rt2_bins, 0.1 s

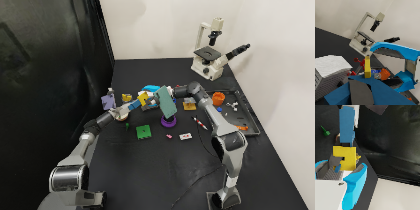R 491 64 239, 37 75 -55, 41 40 82, 84. L 472 107 257, 76 -64 -4, -52 -65 55, 9. Camera -112 -6 858, 66 1 -75, 1 -100 -1

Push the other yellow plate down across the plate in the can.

0 127 127 129 128 128 128 111 128 128 128 128 128 128 255
